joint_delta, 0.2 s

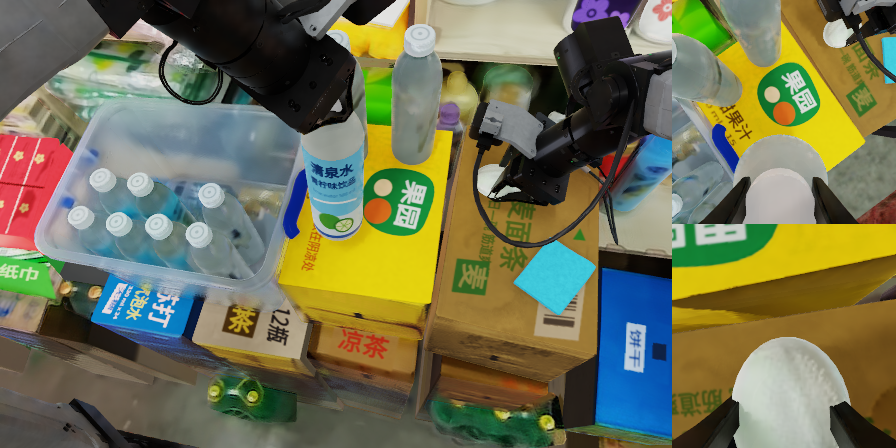R joints 21 131 99 -43 -25 -55, 429 -70 27, 5 48 -88, 98 -18 -4, 37. L joints -27 95 102 -70 4 8, 341 123 267, 37 -27 -89, -58 -81 1, 30. Camera 63 30 590, 43 17 -89, 19 -98 -10

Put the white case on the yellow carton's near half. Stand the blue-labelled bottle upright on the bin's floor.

R502475510499486500463 L568424462500550567470
